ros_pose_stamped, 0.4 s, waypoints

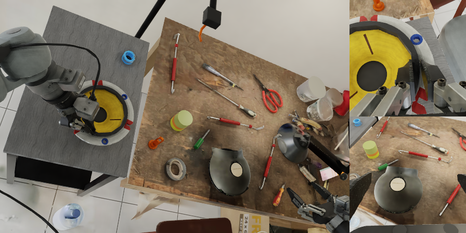R 301 -458 275, 75 29 -59, 36 -93 -1, 100. L 365 108 101, -13 -63 -77, -98 20 0, 10. Camera 82 235 926, 40 -37 -84, 11 -89 44
right_pose: {position: {x: 0.3009, y: -0.4581, z: 0.2752}, orientation: {x: -0.877, y: -0.161, z: -0.444, w: 0.086}}
right_gripper: {position: 0.1004}
left_pose: {position: {x: 0.3652, y: 0.1075, z: 0.1008}, orientation: {x: 0.596, y: -0.728, z: 0.215, w: 0.263}}
left_gripper: {position: 0.0099}

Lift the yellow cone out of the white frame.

left_pose: {position: {x: 0.3674, y: 0.1070, z: 0.1436}, orientation: {x: 0.593, y: -0.729, z: 0.218, w: 0.262}}
left_gripper: {position: 0.0066}
